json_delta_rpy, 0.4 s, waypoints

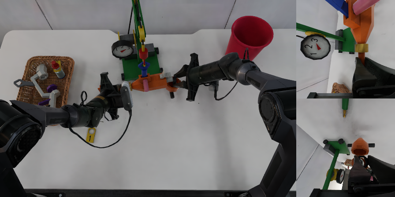R 409 -125 113, 24 61 -75, -97 14 -19, 31. L 387 89 99, 72 -30 -63, -68 -16 -71, 16. Camera -8 -24 853, 43 1 -90, -1 -100 -2

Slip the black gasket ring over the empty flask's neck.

{"right": {"position": {"x": 6.0, "y": 1.9, "z": 2.0}, "rotation": {"roll": -0.5, "pitch": -0.7, "yaw": -0.9}, "grip": 0.00}, "left": {"position": {"x": 0.8, "y": -0.5, "z": 0.1}, "rotation": {"roll": 0.0, "pitch": -0.1, "yaw": 0.0}, "grip": 0.00}}
